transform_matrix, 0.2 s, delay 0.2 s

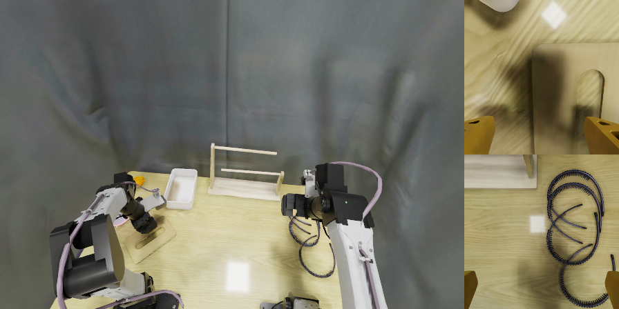R 259 -239 239, 47 0 -88, -1 -100 0, 94. L 255 309 54, 16 -14 -98, -71 -71 -2, 64. Camera -71 -19 808, 68 3 -73, 8 -100 3
right matrix: 0.881 -0.007 0.473 0.259 -0.008 -1.000 -0.001 -0.239 0.473 -0.003 -0.881 0.239; gripper: 0.094
left matrix: 0.688 -0.708 0.160 0.255 -0.695 -0.706 -0.136 0.309 0.209 -0.017 -0.978 0.054; gripper: 0.064

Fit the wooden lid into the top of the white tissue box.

right matrix: 0.882 -0.008 0.472 0.259 -0.008 -1.000 -0.001 -0.239 0.472 -0.003 -0.882 0.239
left matrix: 0.695 -0.708 0.130 0.247 -0.691 -0.706 -0.153 0.305 0.200 0.017 -0.980 0.040; gripper: 0.065
